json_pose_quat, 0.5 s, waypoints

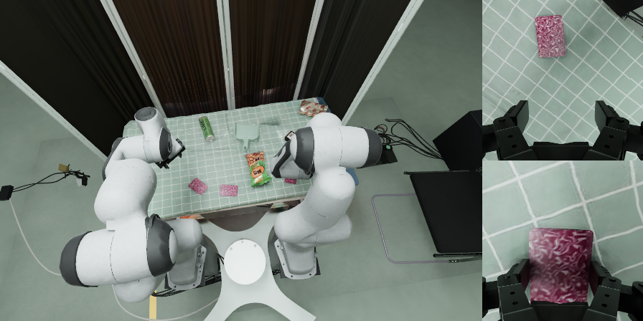R 339 -293 16, -1 0 -100, -28 -96 0, 55. L 356 266 233, -1 0 -100, -69 73 0, 64. Camera -164 -11 1188, 46 -2 -89, -8 -100 -2
{"right": {"position": [0.339, -0.293, 0.016], "rotation": [0.001, -0.990, 0.142, 0.003], "gripper": 0.055}, "left": {"position": [0.356, 0.266, 0.233], "rotation": [0.003, 0.369, -0.929, 0.000], "gripper": 0.064}}

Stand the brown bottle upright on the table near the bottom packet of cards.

{"right": {"position": [0.338, -0.293, 0.016], "rotation": [0.002, -0.990, 0.144, 0.002], "gripper": 0.074}, "left": {"position": [0.355, 0.266, 0.233], "rotation": [0.003, 0.368, -0.930, 0.000]}}
